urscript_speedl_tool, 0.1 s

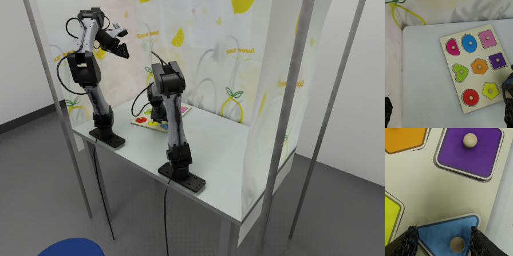R -142 752 1223, 12 86 49, 99 -6 -14, 44. L -344 430 1323, 45 75 48, 73 0 -69, 93. Camera 787, 0 54 84, 100 0 0

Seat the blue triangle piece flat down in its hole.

speedl(in_tool([0.000, 0.000, 0.000, 0.00, 0.00, 0.00]), a=5) # right
rq_move(137) # right
speedl(in_tool([0.000, 0.000, 0.000, 0.00, 0.00, 0.00]), a=5) # left
rq_move(0) # left
